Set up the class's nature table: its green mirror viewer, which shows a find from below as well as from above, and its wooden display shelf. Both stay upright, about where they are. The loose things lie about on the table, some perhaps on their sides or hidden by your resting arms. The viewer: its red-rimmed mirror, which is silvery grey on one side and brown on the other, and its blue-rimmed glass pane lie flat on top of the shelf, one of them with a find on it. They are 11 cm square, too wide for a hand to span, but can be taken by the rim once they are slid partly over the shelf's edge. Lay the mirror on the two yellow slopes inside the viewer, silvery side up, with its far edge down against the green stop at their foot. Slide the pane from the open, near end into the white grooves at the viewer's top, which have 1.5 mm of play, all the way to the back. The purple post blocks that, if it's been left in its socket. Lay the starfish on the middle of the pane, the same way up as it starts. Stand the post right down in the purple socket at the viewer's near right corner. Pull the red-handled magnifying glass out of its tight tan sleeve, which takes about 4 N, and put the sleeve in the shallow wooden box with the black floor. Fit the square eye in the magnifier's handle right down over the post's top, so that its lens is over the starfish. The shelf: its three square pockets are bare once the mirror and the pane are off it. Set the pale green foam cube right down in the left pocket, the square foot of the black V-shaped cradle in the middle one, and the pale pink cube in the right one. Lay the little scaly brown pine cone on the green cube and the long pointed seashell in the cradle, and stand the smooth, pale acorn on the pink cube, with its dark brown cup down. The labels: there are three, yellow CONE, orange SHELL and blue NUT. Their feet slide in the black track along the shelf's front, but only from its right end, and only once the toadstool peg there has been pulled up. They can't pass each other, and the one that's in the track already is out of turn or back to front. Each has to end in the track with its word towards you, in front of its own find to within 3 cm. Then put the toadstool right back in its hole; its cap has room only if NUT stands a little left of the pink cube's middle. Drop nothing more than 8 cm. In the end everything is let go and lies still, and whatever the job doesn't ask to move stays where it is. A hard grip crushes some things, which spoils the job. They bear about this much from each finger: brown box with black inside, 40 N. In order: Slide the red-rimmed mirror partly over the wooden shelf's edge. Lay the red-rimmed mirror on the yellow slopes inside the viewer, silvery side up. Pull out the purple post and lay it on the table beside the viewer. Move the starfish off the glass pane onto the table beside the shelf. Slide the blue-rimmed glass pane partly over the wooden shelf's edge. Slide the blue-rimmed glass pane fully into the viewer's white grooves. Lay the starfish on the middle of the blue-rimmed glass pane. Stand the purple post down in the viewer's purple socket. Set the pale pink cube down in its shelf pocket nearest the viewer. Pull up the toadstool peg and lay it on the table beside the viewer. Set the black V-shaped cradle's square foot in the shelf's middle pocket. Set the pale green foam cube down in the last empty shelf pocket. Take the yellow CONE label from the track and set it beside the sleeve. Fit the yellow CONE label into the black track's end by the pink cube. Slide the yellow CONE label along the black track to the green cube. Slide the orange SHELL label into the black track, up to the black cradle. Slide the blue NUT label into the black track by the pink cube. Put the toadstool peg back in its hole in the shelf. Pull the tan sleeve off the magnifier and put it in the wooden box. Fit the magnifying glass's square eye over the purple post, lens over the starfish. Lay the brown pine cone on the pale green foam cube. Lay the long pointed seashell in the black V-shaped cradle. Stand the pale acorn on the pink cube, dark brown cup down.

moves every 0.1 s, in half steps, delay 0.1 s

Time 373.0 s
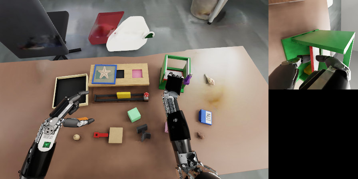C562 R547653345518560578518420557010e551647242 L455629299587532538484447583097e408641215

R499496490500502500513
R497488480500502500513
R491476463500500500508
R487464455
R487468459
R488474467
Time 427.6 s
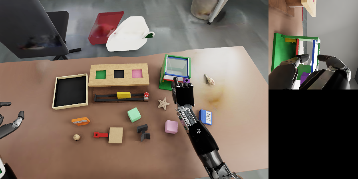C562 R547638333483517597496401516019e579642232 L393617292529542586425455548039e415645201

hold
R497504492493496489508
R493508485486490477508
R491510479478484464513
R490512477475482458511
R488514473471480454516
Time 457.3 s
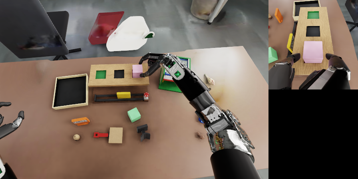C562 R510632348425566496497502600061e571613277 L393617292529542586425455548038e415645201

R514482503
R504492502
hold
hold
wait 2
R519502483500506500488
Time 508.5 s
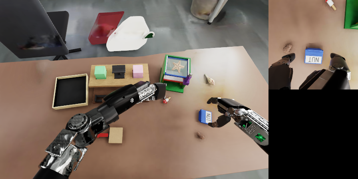C562 R582643296475596513516490598083e614587219 L522655324497588547600502502065e460608273

hold
L496500498
L492500497
L488500499
L486500501
L486500501
L484502499
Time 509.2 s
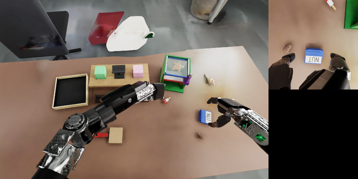C562 R582643296475596513516490598083e614587219 L520654324497588547600502502065e458609273

L490502499
L494502502
L494502502
L494502502
L494502502
L494502502
L494502502
L494502502
L500504504
L504504504
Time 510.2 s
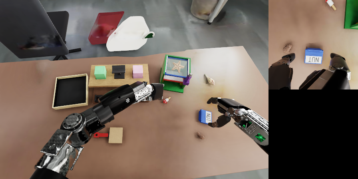C562 R582643296475596513516490598083e614587219 L519654324497588547600502502065e456609273

L508502503
L508502503
L502502500
L494502500
L490502499
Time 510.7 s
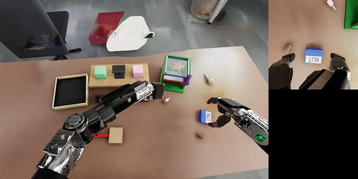C562 R582643296475596513516490598083e614587219 L519655324497588547600503502065e457609273

L488502499
L492502499
L496502500
hold
hold
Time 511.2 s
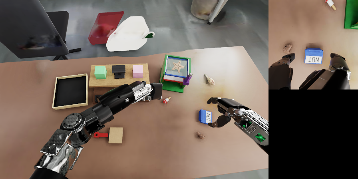C562 R582643296475596513516490598083e614587219 L518655324497588547600502502065e455609273

L494502500
L488502501
L486502501
L486502501
L490502501
L492502501
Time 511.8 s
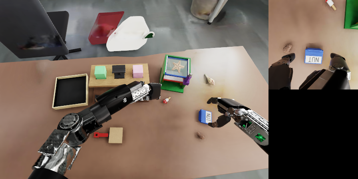C562 R582643296475596513516490598083e614587219 L516655324498588547600502502065e453609273

L494502502
L496502502
L496502502
L496502500
L496502500
L496502502
L496502502
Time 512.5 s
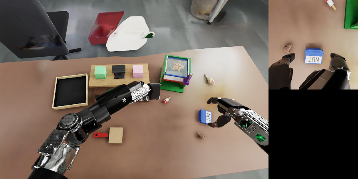C562 R582643296475596513516490598083e614587219 L516655324497588547600502502065e453610273

hold
L496502502498500502505
hold
hold
hold
hold
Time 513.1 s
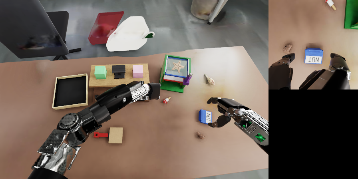C562 R582643296475596513516490598083e614587219 L516655324498589546600502502065e453609273

L498502500500500502514
L498502500500500502513
L498502502500500500506
hold
hold
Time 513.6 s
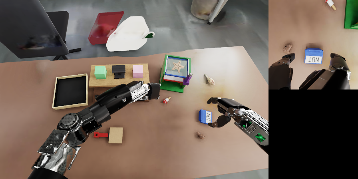C562 R582643296475596513516490598083e614587219 L515655324497589546600503502068e452609273

hold
L478498498
L454498499
L432500499
L428502497
L424502497
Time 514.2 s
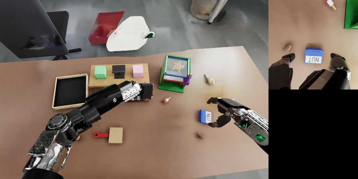C562 R582643296475596513516490598083e614587219 L505655324497588547600502502068e443610273

L424502497
L424502497
L424502497
L424502499
L424502499
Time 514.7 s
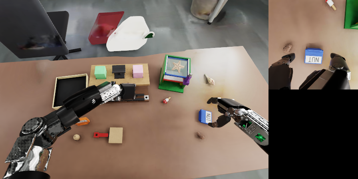C562 R582643296475596513516490598083e614587219 L486655324498589546600502502068e426610270

L424500497
L426500497
L428502497
L430502497
L442502498
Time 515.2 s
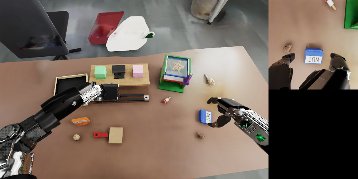C562 R582643296475596513516490598083e614587219 L467655323498588546600502502068e413607265

L452500499
L474500498
L492502497
hold
hold
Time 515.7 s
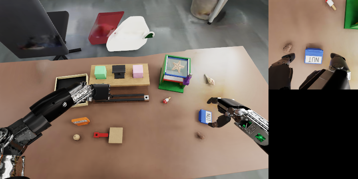C562 R582643296475596513516490598083e614587219 L459655323497589546600502502068e408606262

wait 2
L500500500500500500511
L498500500500500500511
L501478492500500500509
L503456482500500500505
L489444461500496500507
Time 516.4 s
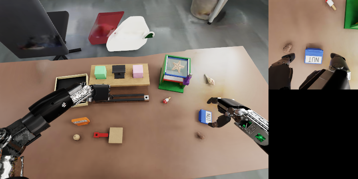C562 R582643296475596513516490598083e614587219 L460653321497589546600503502078e406604260

L470446442500492500506
L447462420502490500506
L436476407502488500505e425458421
L433492403502490500500
L433500403504494500500
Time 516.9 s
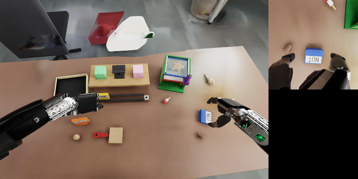C562 R582643296475596513516490598083e614587219 L449643303493588547599502510084e393597247

L448518416504494498500
L461532429502492498500
L478534448500494498500
L486528465500496498500
L495514484
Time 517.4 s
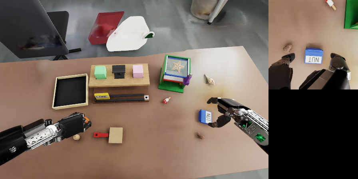C562 R582643296475596513516490598084e614587219 L439648286492587549599500515084e384590231

L498504494
hold
hold
L495510520
L489522539
L493534540
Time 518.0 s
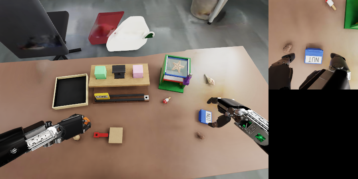C562 R582643296475596513516490598084e614587219 L438651287492587549599500516084e384590231

L496542530
L499534518
L499524510
L500512504500500500485
L502504500500500500485
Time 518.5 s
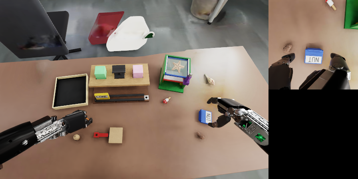C562 R582643296475596513516490598084e614587219 L437658292492587549599500516083e386596235

L502500500500500500478
L502500500500500500487
L502500500500500500495
hold
hold
